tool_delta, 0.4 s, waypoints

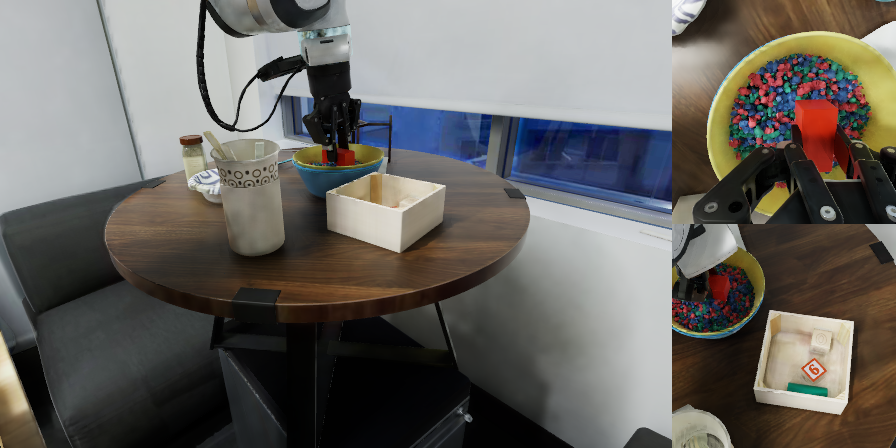R -1 180 726, 9 99 11, 66 -14 74, 31. Camera 256, -1 41 91, 100 3 0

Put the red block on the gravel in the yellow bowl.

R500500500500500500528
